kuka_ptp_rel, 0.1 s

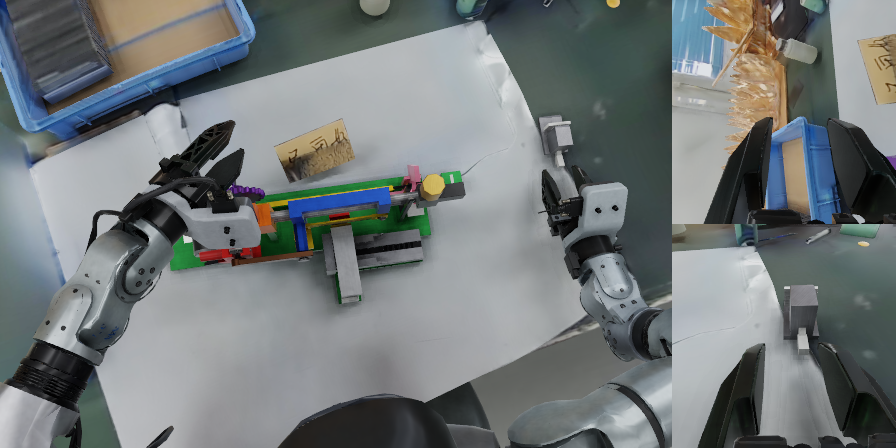R joints -30 -77 93 7 98 -61 -8, 263 -343 30, 93 -14 -35, -16 -99 -4, 34. L joints -98 75 -90 -4 -24 -10 -10, 375 50 201, 59 -72 -36, -47 5 -88, 36. Camera 155 4 824, 17 -5 -98, -30 -95 0

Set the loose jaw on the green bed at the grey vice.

R: PTP_REL {A1 0.02, A2 -0.15, A3 -0.01, A4 -0.20, A5 -0.05, A6 0.12, A7 -0.05}
R: GRIP(33.4)
L: PTP_REL {A1 0.42, A2 0.57, A3 -0.07, A4 0.35, A5 0.15, A6 -0.38, A7 0.61}
L: GRIP(36.0)
